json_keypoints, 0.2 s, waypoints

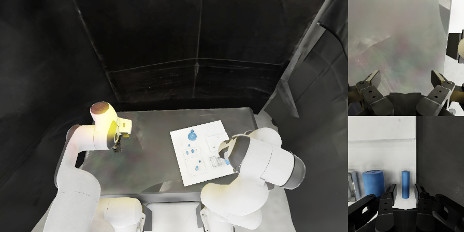R 300 -421 30, 0 0 -100, 16 -99 0, 32. L 331 248 311, 1 2 -100, -100 3 -1, 85. Camera -85 -27 1222, 52 -1 -85, -5 -100 -2
{"right": {"points": [299.9, -420.7, 150.4, 295.7, -395.0, 30.4, 304.2, -446.5, 30.4]}, "left": {"points": [329.3, 245.6, 431.3, 278.2, 249.3, 310.8, 383.1, 246.4, 311.9]}}

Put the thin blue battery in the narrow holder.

{"right": {"points": [299.0, -420.3, 152.8, 295.1, -394.5, 32.7, 303.6, -446.4, 32.9]}}
